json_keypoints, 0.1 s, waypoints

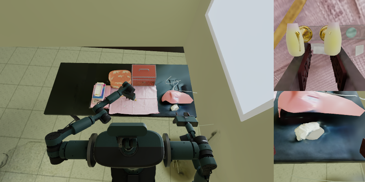R 326 -412 122, 79 1 -61, -2 -100 -3, 86. L 519 48 15, 5 -3 -100, -52 -85 1, 19. Camera -102 -40 1308, 48 0 -88, 1 -100 0
{"right": {"points": [231.4, -412.2, 195.7, 327.4, -358.7, 124.1, 325.5, -464.6, 120.8]}, "left": {"points": [513.3, 51.7, 134.9, 508.6, 30.9, 15.2, 529.0, 64.4, 15.0]}}

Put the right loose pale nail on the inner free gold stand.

{"right": {"points": [232.2, -413.2, 198.1, 328.2, -359.7, 126.5, 326.4, -465.6, 123.2]}, "left": {"points": [512.8, 51.3, 135.1, 509.4, 33.2, 15.3, 527.2, 61.8, 15.2]}}
